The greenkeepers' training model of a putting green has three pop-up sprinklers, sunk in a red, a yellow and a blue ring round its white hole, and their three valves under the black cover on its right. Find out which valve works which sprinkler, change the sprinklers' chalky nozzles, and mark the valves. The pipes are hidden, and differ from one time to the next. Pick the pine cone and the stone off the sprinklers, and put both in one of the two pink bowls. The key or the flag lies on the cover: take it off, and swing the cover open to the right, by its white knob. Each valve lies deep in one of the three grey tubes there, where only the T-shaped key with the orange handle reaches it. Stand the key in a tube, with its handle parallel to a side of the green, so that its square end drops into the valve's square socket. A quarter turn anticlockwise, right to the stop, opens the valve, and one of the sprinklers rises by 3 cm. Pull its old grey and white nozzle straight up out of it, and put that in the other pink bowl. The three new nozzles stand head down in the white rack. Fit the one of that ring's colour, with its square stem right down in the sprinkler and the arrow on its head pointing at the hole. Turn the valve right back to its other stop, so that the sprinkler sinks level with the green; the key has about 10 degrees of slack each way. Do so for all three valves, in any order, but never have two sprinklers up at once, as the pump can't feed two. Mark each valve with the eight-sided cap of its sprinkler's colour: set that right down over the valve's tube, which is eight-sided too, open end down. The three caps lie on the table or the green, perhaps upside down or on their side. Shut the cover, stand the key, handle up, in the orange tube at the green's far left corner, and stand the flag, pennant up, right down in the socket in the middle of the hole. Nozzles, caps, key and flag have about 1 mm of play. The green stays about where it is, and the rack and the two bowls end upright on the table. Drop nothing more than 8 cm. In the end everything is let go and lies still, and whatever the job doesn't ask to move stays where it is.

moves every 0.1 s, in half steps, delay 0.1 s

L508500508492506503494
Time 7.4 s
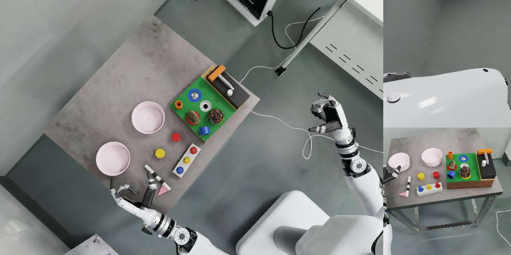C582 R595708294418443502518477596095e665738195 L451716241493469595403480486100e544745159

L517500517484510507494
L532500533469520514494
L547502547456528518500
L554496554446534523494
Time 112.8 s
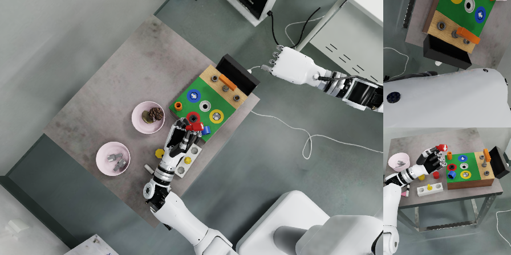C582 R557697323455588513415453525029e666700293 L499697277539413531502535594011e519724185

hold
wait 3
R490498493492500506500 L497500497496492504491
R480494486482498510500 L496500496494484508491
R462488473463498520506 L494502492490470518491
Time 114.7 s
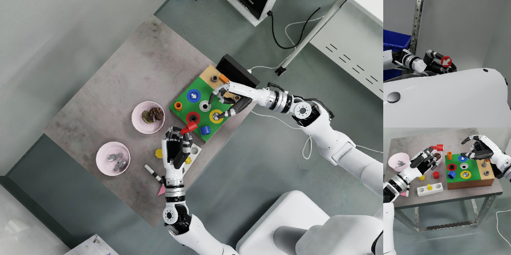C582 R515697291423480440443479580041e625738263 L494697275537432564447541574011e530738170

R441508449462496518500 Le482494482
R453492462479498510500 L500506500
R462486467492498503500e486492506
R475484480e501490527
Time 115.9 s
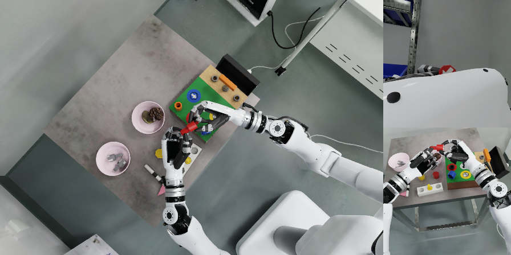C582 R501697279428457445443492582023e617740255 L494697275537433564447541574011e527736166

hold
L500500500500502500521
L500502500500502500521
L500502497500500500513
L499500496
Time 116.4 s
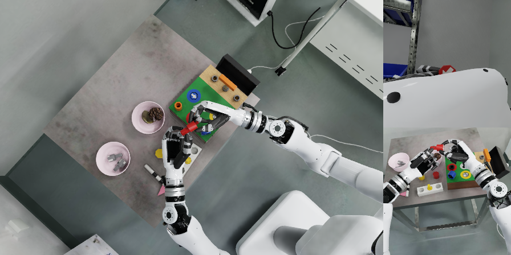C582 R501697279428458445443491582023e617740255 L494698275537433564448541574022e527736166

L496504490
L493508484
L487518470
L483526460
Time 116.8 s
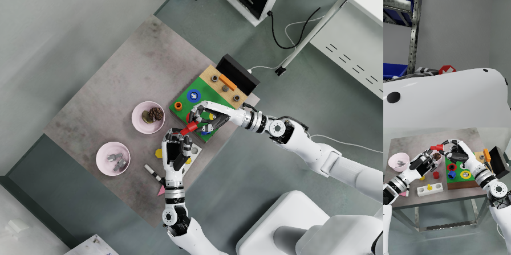C582 R501697279428458445443491582023e617740255 L494700273538433564448541575023e527737164

L482526465
L486520475
L492508486
L496502493
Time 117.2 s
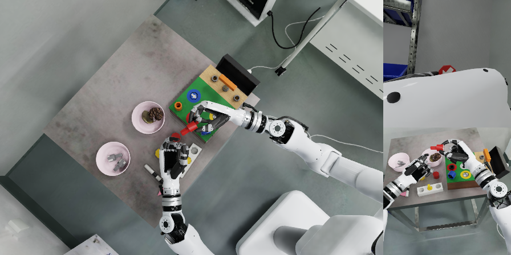C582 R501697279428458445443491582023e617740255 L492704267537433564448541574023e527738159

L497498497
L497496497
L497496497
L497496497
L497496497
L497496497
L499496499
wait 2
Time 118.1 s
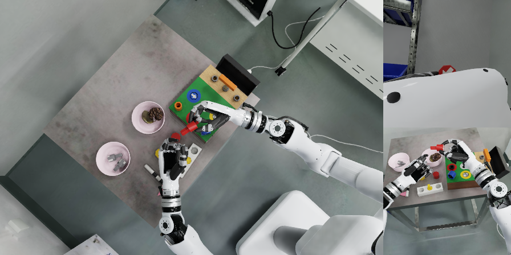C582 R501697279428458445443491582023e617739256 L491704266537433564447541574023e526737158

hold
R500504503508496494490 L497498497499500510500
R500508506517490489490 L496498493497500520500
R501516518537482480490 L490498490493498538500
R501522524550474473490 L487498487490498555500
R504520538561472468490 L486496486489500559500
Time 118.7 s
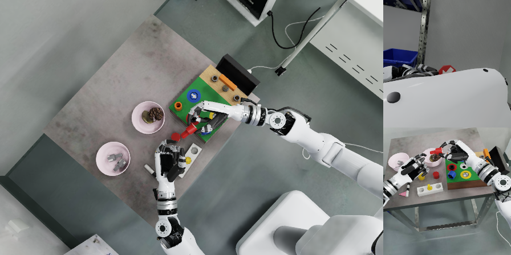C582 R500701278432476431432485572023e618734266 L490704265550444566439532573023e522734155

R503518542568470466490 L486496486489500559500
R503512548569468468490 L487498490491498545500
R503508545568468469490 L490498493494498528500
R500504542568468469490 L500498497496500513500
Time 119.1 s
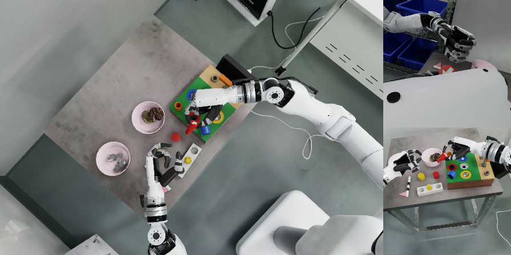C582 R501709283453529416412479542023e615714285 L487704262565470570430512570023e514728150

R497504537568468469490
R493500530564468470490
R490502521559466472490
R490506513547472479490
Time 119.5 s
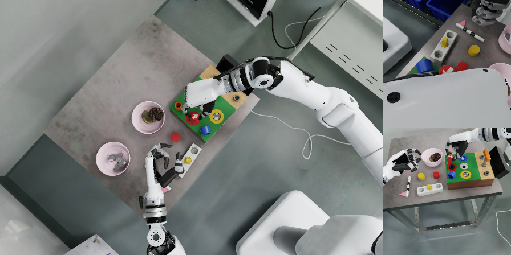C582 R502716291486574434401491510023e605693290 L487703262566473570430511570023e513727150

R489508506534480486490
R493512499517490492490
R494510494506496497490
R499508499
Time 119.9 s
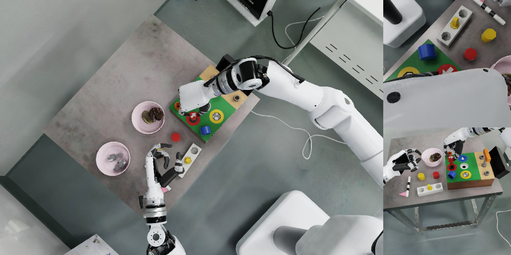C582 R501718292501587450400500498023e596684287 L487703262566473570430511570023e513727150

R499504499
hold
hold
hold
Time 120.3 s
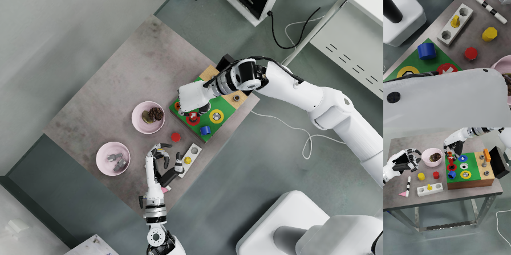C582 R501719292501587450400500497023e596684287 L487703262566473570430511570023e513727150

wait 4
R501504501
R501506504499502499490
R501510504
R500512500
R500514497
R501514499
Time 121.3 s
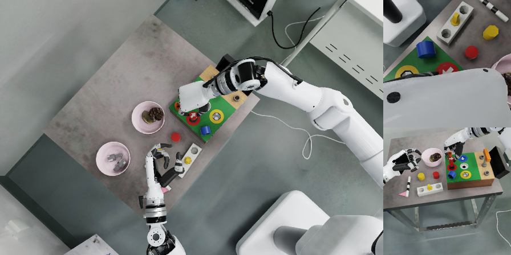C582 R501721293501587450400500498023e596685286 L487703262566473570430511570023e513727150

R500510500
R500514500
R501518499
R500514497
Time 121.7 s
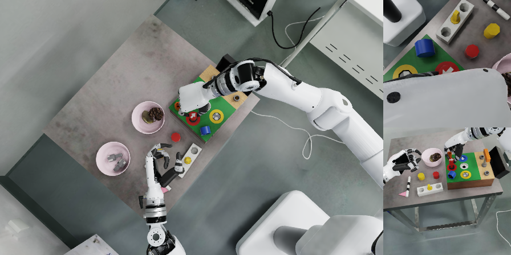C582 R501723293501587450400500498023e596686286 L487703262566473570430511570023e513727150

R500500500
R500500500
hold
hold
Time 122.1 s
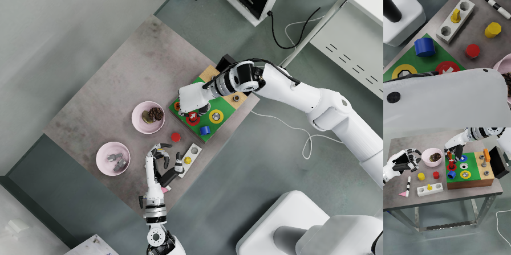C582 R501724293501587450400500498023e596686286 L487703262566473570430511570023e513727150

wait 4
R500506500
R500510500
R500514500
R500514500
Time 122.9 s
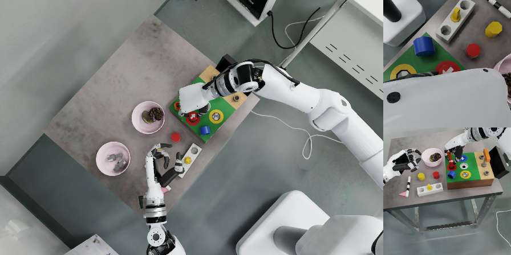C582 R501725293501587450400500498023e596687286 L487703262566473570430511570023e513727150

R501514499
R500514500
R500508500
hold
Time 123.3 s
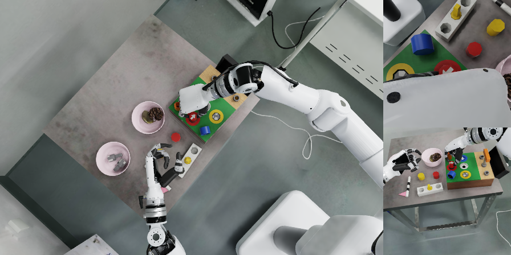C582 R501728293501587450400500498023e596688286 L487703262566473570430511570023e513727150

hold
hold
R500500500500502500522
R500498500500502500522
R501496501500500500515
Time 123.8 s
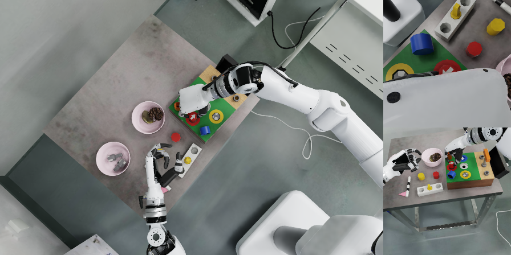C582 R501728293501587450400500498029e597688286 L487703262566473570430511570023e513727150

R503496503500500500505
R501490504
R500482506
R503460511504498504500
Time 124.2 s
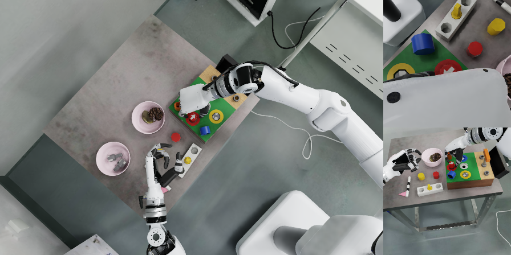C582 R501727293501587450400501498036e597688286 L487703262566473570430511570023e513727150

R504446516508496506500
R518440524524488516500
R530440527535482524500
R548454537548476531500
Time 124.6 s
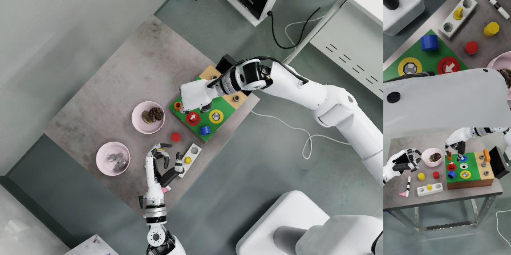C582 R503717295497592461401493491036e602686290 L487703262566473570430511570023e513727150

R559466543558472535500
R566476544559472537500
R569482544559472537500e631510533
R569492541561472535500e633502523
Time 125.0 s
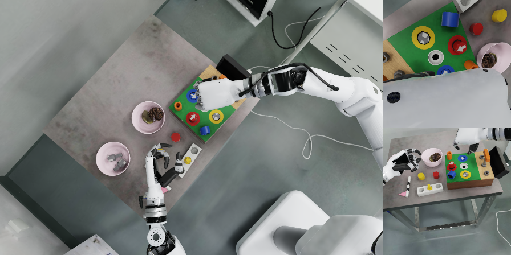C582 R512708301474597499411476462036e622690297 L487703262566473570430511570023e513727150

R571486548561474535500
R571498545558472535500
R569508541558472535500
R564518538552476530500
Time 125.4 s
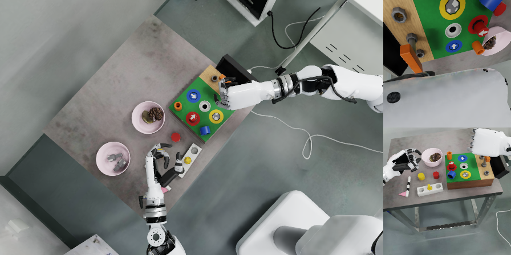C582 R523704308444576532431477432036e645692299 L487703262566473570430511570023e513727150

R559522534547478527500
R542518528534484520500
R531518523520490511500
R514508511508496506500
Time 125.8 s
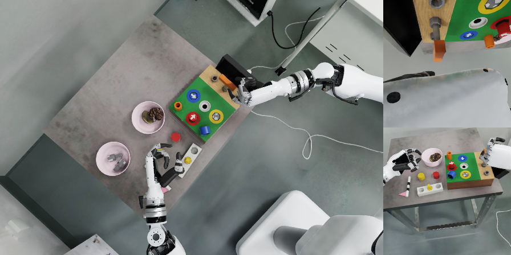C582 R533706313426552542446489417036e658694297 L487703262566473570430511570023e513727150

R506506506
hold
hold
hold
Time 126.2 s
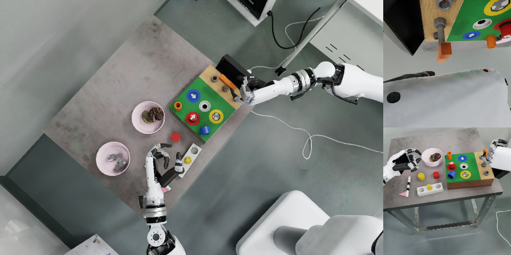C582 R534707314425551542447490416036e659695297 L487703262566473570430511570023e513727150

R494508506501504501500
R487520510501506501500
R480536511500506500500
R475546517
R480536511
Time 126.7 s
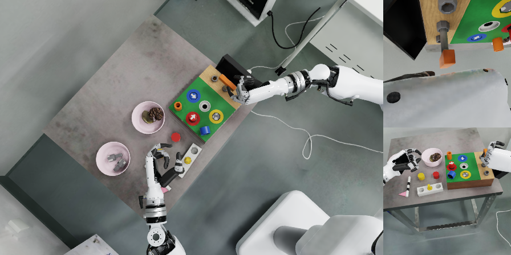C582 R531712317426550546443491418036e657697296 L487703262566473570430511570023e513727150

R486522503
R493510501499500501462
R496506501499500501462
R497502500500500500488
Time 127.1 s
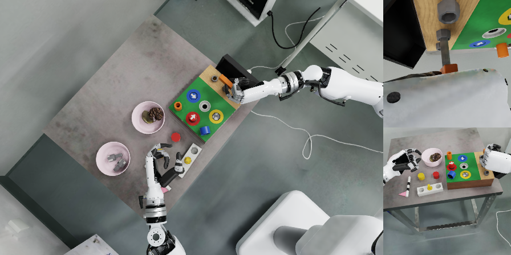C582 R529716318426550546443491418016e654700296 L487703262566473570430511570023e513727150

R497502500500502500488
R497502500500502500488
hold
hold
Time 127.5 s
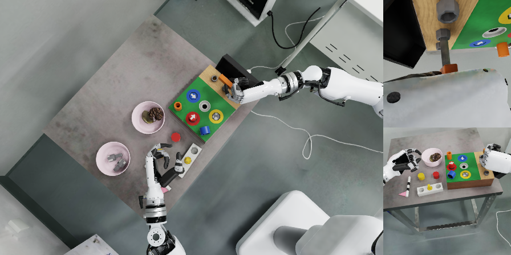C582 R529716318426550546442490419016e654700296 L487703262566473570430511570023e513727150

hold
R500502500500504500490
R501502499500510500490
R503502497500520500490
R503504497500528500490
